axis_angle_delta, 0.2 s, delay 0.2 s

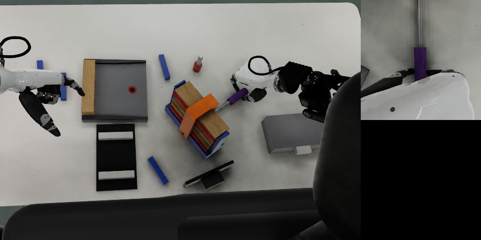R 456 -142 9, -15 21 -97, 83 56 0, 18, tips -36 125 220, -31 161 204, -40 120 159, -60 125 150, -80 130 142. L 318 287 177, -45 -68 -57, 89 -38 -25, 93, tips 34 83 226, 22 197 199, 41 123 159, 61 128 151, 82 134 144. Camera 5 181 879, 39 -16 -91, -6 -99 14

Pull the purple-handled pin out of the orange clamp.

right position: 0.2 -0.2 -0.1; rotation: -0.14 -0.59 -0.80 0.2; gripper: 4.7; thumb: 0.0 -0.9 0.3; index: 0.1 0.9 0.0
